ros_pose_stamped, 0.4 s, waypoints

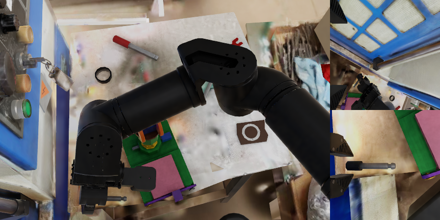R 423 48 34, 19 18 -97, -70 72 -1, 34. L 265 234 528, 54 -9 -84, -16 -99 0, 108. Camera 169 35 1039, 26 -26 -93, -71 -71 0
right_pose: {position: {x: 0.4230, y: 0.0481, z: 0.0336}, orientation: {x: -0.374, y: 0.918, z: 0.047, w: 0.122}}
right_gripper: {position: 0.0339}
left_pose: {position: {x: 0.2653, y: 0.2339, z: 0.5277}, orientation: {x: 0.956, y: -0.077, z: 0.282, w: 0.024}}
left_gripper: {position: 0.1077}

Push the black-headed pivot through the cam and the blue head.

right_pose: {position: {x: 0.4257, y: 0.0518, z: 0.0172}, orientation: {x: -0.374, y: 0.918, z: 0.047, w: 0.122}}
right_gripper: {position: 0.0326}
left_gripper: {position: 0.1078}
